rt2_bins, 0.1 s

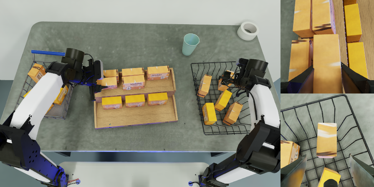R 420 -444 132, 54 -14 -83, -25 -97 0, 61. L 379 131 167, 25 -55 -80, -97 -11 -22, 33. Camera -10 1 883, 43 -2 -90, 0 -100 3

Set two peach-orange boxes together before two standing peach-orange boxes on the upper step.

0 128 128 128 128 128 128 76 129 127 124 127 128 128 200
